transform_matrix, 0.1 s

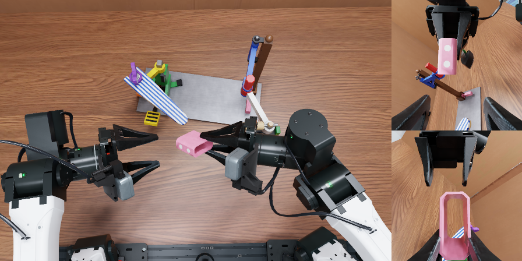R 208 5 315, 20 96 -18, 69 -1 72, 23. L 193 109 310, 21 -96 -19, -70 -1 -71, 51. Camera 27 32 912, 33 -1 -95, -2 -100 0
right matrix: -0.696 0.690 0.199 0.208 0.265 -0.011 0.964 0.005 0.668 0.723 -0.176 0.315; gripper: 0.023
left matrix: -0.681 -0.703 0.205 0.193 -0.281 -0.008 -0.960 0.109 0.677 -0.711 -0.192 0.310; gripper: 0.051

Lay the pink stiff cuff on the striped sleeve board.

right matrix: -0.679 0.707 0.200 0.205 0.275 -0.008 0.962 0.008 0.681 0.707 -0.188 0.298; gripper: 0.000
left matrix: -0.688 -0.703 0.180 0.188 -0.245 -0.008 -0.969 0.105 0.683 -0.711 -0.167 0.316; gripper: 0.052
